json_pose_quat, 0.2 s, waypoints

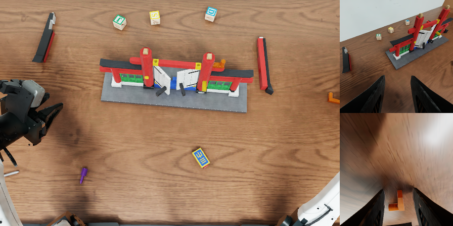R 380 -502 14, 5 23 -97, -96 29 2, 42. L 288 293 220, 70 -51 -50, -59 -81 0, 41. Camera 31 37 885, 33 -1 -94, 1 -100 1
{"right": {"position": [0.380, -0.502, 0.014], "rotation": [0.090, -0.589, 0.799, 0.077], "gripper": 0.042}, "left": {"position": [0.288, 0.293, 0.220], "rotation": [0.155, 0.824, -0.267, 0.476], "gripper": 0.041}}

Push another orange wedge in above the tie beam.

{"right": {"position": [0.384, -0.487, 0.013], "rotation": [0.099, -0.599, 0.791, 0.082], "gripper": 0.043}, "left": {"rotation": [0.156, 0.823, -0.267, 0.477]}}
